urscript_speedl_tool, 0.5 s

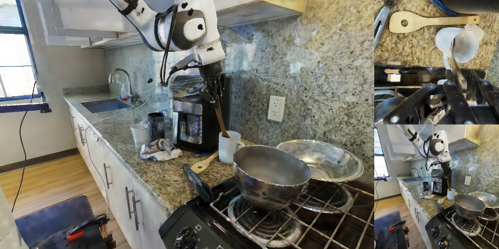R 106 147 672, 24 93 27, 61 -36 70, 24. Camera 427, 0 32 95, 100 1 0

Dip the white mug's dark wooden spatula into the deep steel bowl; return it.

speedl(in_tool([-0.001, 0.004, -0.001, 0.01, 0.00, 0.00]), a=5)
rq_move(255)
